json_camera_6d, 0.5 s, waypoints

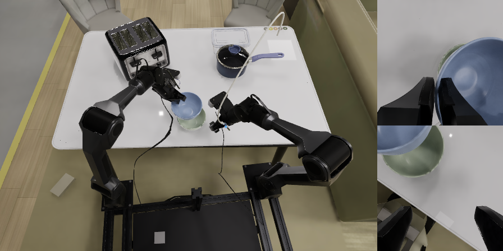R 135 -19 886, -21 15 97, 80 -53 26, 81. L -59 -109 941, 32 31 90, 85 33 -41, 4. Camera 910, -2 -47 -88
{"right": {"position": [0.135, -0.019, 0.886], "rotation": [-0.555, -0.832, 0.011, 0.805, -0.533, 0.261], "gripper": 0.081}, "left": {"position": [-0.059, -0.109, 0.941], "rotation": [0.425, -0.892, 0.157, 0.848, 0.331, -0.413], "gripper": 0.004}}

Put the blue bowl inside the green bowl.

{"right": {"position": [0.135, -0.019, 0.886], "rotation": [-0.550, -0.835, 0.021, 0.807, -0.525, 0.269], "gripper": 0.081}, "left": {"position": [-0.044, -0.102, 0.944], "rotation": [0.432, -0.887, 0.166, 0.846, 0.335, -0.415], "gripper": 0.000}}
